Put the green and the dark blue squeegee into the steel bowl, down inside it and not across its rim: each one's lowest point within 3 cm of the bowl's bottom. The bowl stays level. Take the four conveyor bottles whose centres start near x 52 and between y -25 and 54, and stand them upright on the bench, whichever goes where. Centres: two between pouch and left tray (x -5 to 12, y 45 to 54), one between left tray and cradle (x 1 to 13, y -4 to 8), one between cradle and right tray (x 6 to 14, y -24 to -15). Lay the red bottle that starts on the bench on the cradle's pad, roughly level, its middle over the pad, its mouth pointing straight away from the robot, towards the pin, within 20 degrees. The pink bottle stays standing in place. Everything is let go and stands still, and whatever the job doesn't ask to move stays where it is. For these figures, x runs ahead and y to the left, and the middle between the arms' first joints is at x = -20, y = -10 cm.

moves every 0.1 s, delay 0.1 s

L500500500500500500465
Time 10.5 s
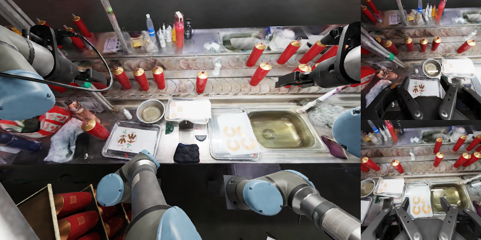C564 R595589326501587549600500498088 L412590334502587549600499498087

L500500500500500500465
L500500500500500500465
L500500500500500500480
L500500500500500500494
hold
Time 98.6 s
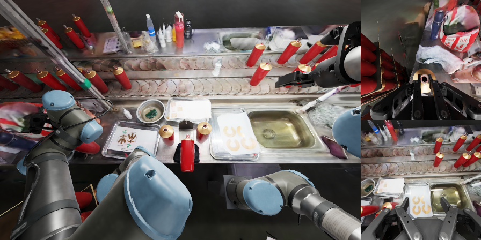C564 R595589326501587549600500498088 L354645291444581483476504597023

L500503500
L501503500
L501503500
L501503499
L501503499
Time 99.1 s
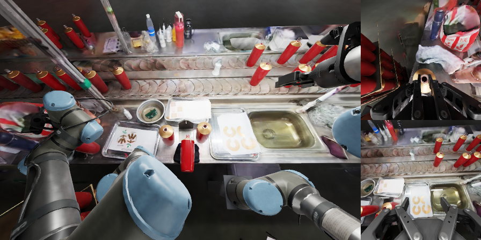C564 R595589326501587549600500498088 L354645291444581483476504597023

L500500500
hold
hold
hold
L500501500500500501531
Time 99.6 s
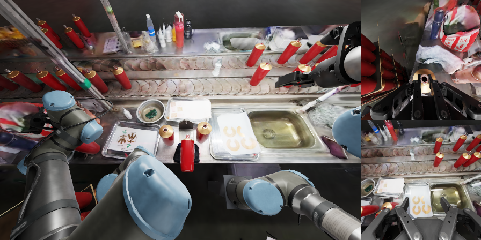C564 R595589326501587549600500498088 L354645291444581483477504597023

L500500500500500501531
L502487501500500500531
L504475503500500499524
L512463512501500500513
L519462519
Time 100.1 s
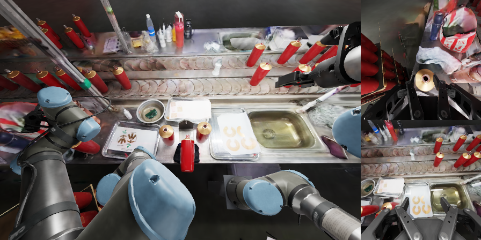C564 R595589326501587549600500498088 L354639292444581483476504597053

L516475515
L506489507
L500501500
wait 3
L500497509500502500500
L501490535500506500500
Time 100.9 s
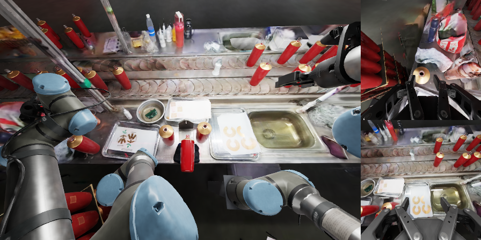C564 R595589326501587549600500498088 L359631296444581484477503597054

L506481572501511500500
L517477607501516500500
L533480629501519499500
L552488637501520499500
L566497629501518499500
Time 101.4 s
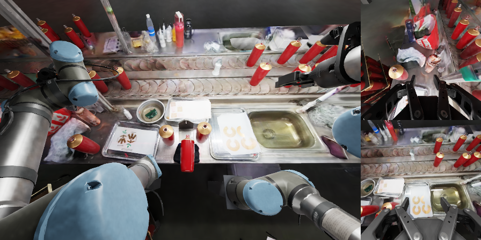C564 R595589326501587549600500498088 L366623337442582497498502600054

L567503605501515500500
L550505567500510500500
L524503529500505500500
L506501507
hold
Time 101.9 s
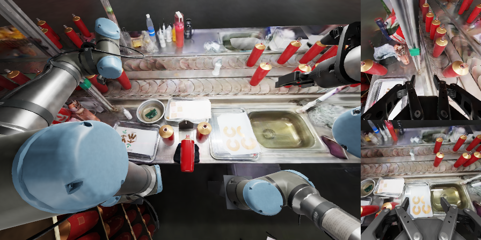C564 R595589326501587549600500498088 L388624372443582508515501599054

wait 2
L499501511
L496503539500503500500
L493507575500506500500
L493515600501509500500
L494524606501509499500
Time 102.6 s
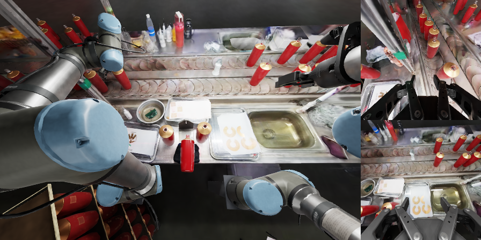C564 R595589326501587549600500498088 L385625389443582511520501598054

L496528592501508499500
L498523563500505500500
L501512529
L501503507
L501500500
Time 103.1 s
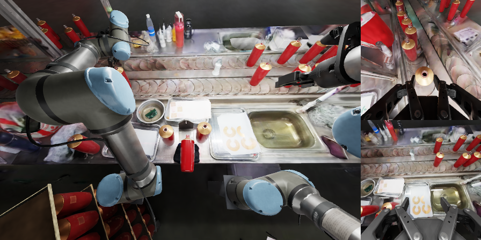C564 R595589326501587549600500498088 L384634419445582516528500596054

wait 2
L496508502
L486524506
L481532508
L487523505
L496508501
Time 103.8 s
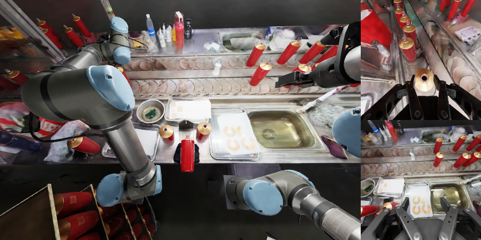C564 R595589326501587549600500498088 L380641421445582516528500596054

hold
hold
hold
hold
L500501500500500500460
L500500500500500500460
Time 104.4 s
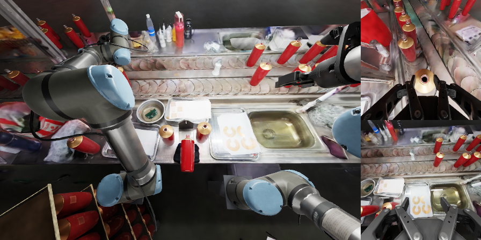C564 R595589326501587549600500498088 L379642421445582516528500596054

L500500500500500500460
L500500500500500500460
L500500500500500500474
L500500500500500500476
L500500500500500500477
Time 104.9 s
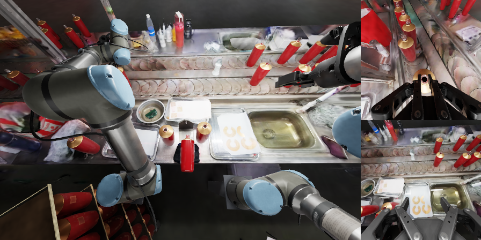C564 R595589326501587549600500498088 L379642421445582516528500596023

L500500500500500500477
L501490497
L503480493
L509465480
L515457470
L518460466500499500490
L516466469
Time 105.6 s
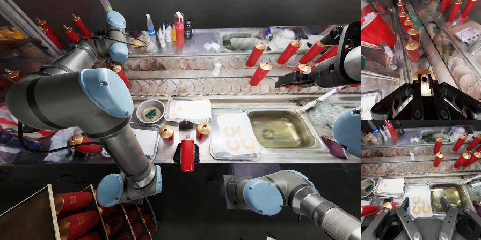C564 R595589326501587549600500498088 L383631413445582516528501596022

L510481482
L505491492
hold
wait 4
L497496487500498500490
L490488454500492500490
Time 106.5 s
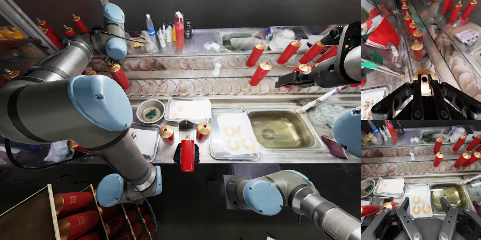C564 R595589326501587549600500498088 L386625407445582515527501596022

L483480409499485500490
L481478376498480501490
L486484366498479501490
L493493380498481501490
L498498417499486501490
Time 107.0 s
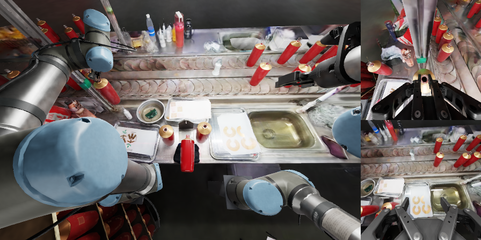C564 R595589326501587549600500498088 L380618363442582499503503600022

L500500462499493500490
L499499491
hold
hold
hold
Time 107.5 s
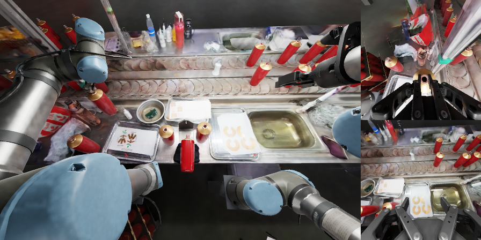C564 R595589326501587549600500498088 L380618348443582493494504600022

hold
L491506495
L470522480500497500490
L445542459500494500490
L432555439499491500490
L435558428499490501490
L449550430499491501490
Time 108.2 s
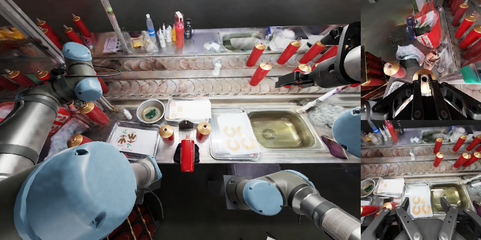C564 R595589326501587549600500498088 L361633332443581488486505599022

L469534449499494501490
L487515476
L497504495
hold
hold
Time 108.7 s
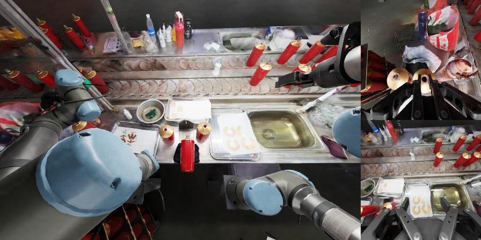C564 R595589326501587549600500498088 L350644316444581483479506598022

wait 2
L500500500
L500501500
L500502500
L500504499
L501504499
L501503499
L500502500
L500502500
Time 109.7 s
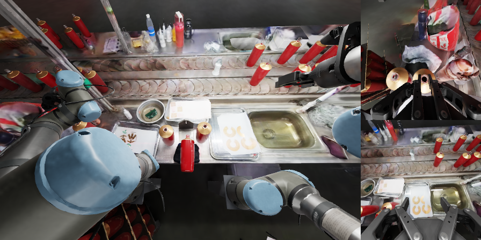C564 R595589326501587549600500498088 L350645316443581483479506598022

L500503500
L501502500
L500502500
L500502500
L500502500
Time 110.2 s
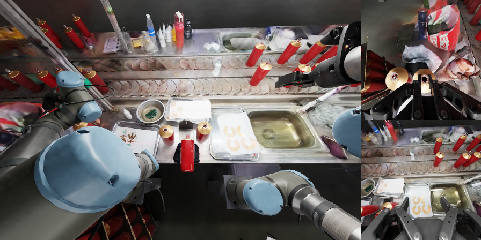C564 R595589326501587549600500498088 L350646316443581483479506598022

L500502500
hold
L501502500
L501503500
L501503500
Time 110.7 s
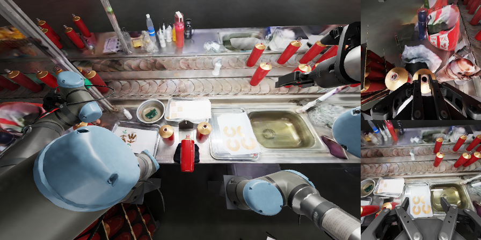C564 R595589326501587549600500498088 L350646316443581483479505598022

L500500500
hold
hold
hold
L500500500500500500532
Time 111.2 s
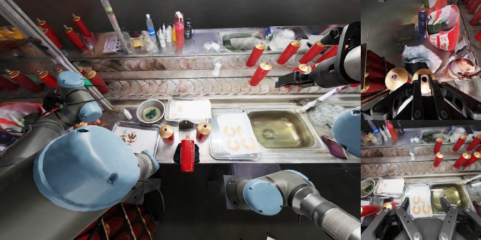C564 R595589326501587549600500498088 L350646316443581483479506598022

L500500500500500500532
L501492501500500501532
L501483501500500501525
L506468502500500500540
L511460503500500500534
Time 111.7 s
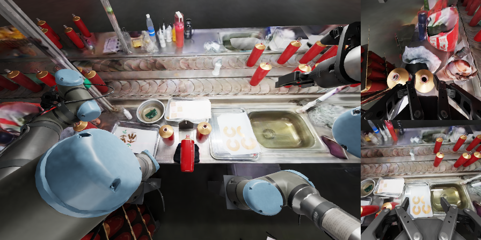C564 R595589326501587549600500498088 L350642316443580483479506598053

L517456505501500500532
L520458506501500501521
L519464506500500500509
L518468506
L511482504
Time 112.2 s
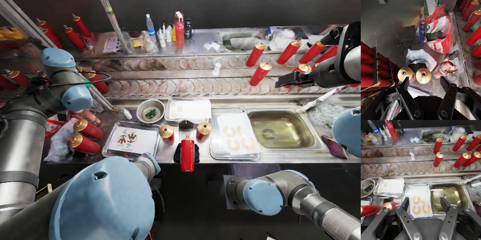C564 R595589326501587549600500498088 L358625318443581483479505598087

L505492502
hold
hold
hold
hold
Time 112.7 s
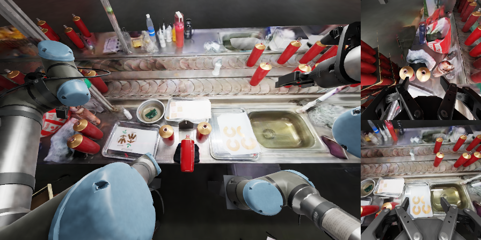C564 R595589326501587549600500498088 L359621319443581483479505598087

hold
hold
hold
hold
hold
